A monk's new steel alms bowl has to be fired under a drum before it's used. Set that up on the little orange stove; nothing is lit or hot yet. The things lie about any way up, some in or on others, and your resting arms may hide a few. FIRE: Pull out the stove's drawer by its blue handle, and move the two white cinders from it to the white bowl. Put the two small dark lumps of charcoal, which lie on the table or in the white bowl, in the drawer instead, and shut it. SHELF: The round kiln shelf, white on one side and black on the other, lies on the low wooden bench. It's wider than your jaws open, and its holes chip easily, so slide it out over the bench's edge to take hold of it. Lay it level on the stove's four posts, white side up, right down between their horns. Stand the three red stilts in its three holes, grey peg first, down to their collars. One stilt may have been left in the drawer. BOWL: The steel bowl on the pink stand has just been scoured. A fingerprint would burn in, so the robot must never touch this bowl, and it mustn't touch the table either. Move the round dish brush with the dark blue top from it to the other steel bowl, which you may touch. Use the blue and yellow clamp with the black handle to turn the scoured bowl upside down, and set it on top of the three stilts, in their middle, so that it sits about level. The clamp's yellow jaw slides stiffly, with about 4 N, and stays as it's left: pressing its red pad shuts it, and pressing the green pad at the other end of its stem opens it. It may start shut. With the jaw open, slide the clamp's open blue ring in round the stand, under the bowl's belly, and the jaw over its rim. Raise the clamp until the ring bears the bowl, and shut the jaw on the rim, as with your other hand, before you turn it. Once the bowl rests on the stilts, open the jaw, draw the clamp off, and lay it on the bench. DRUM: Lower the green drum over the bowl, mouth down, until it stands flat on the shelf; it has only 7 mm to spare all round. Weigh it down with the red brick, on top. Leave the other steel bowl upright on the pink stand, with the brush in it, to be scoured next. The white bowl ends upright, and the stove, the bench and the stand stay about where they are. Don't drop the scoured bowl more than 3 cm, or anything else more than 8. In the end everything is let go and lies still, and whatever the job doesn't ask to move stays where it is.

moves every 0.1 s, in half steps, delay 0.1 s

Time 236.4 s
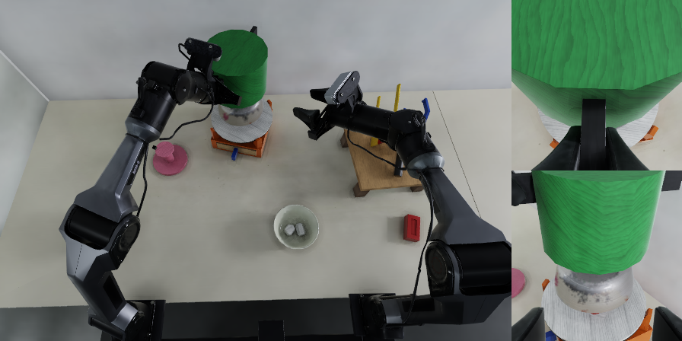C564 R527634363426534559562498579060 L476636373526576559591500459011

L505490496
L505492496
L502496497
L501496498
hold
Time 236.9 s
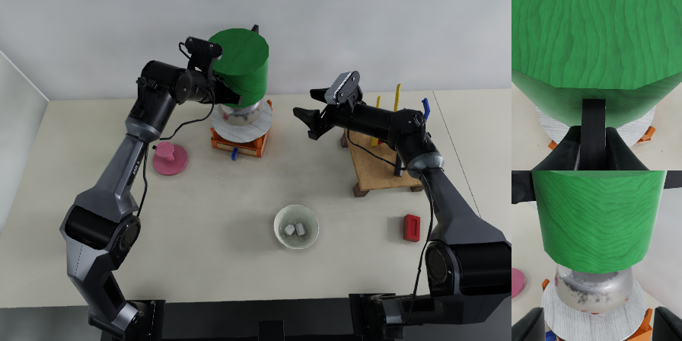C564 R527634363426534559562498579060 L477635373527576559591500459011

hold
L500500507505500496490
L502502514510500493490
L501516516510500493490
L499526514509498495490
L497532510507498498490
L495536509
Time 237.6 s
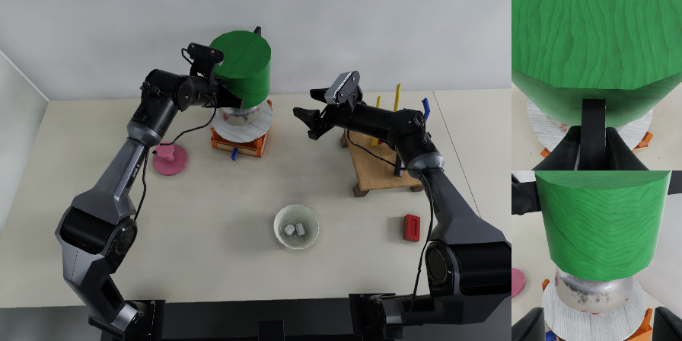C564 R527634363426534559562498579060 L478639373529574561591499458011

L492542501499498502490
L489548491492498504490
L489530491493498502490
L491512498
L493500502
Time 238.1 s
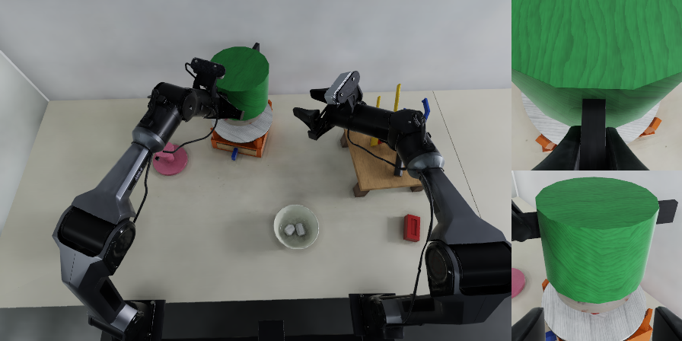C564 R527634363426534559562498579060 L477648372528577558591499458011

L493496502
L494496501
L493496502
L496498502
L498498503
L498498503
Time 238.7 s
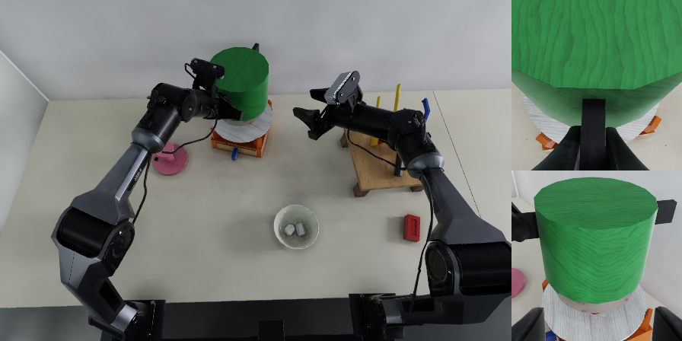C564 R527634363426534559562498579060 L477648372528577558591499458011

hold
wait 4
L502502504503502500490
L504504508505502496490
L504512508505500496490
L502518507
